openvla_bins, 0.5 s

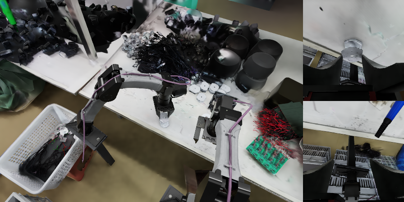R 242 184 776, 4 42 91, 95 27 -17, 86. L 66 78 957, -2 52 85, 98 -14 11, 45. Camera 908, 0 -53 -85

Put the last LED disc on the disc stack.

128 128 128 128 128 128 254 128 128 128 128 128 128 101
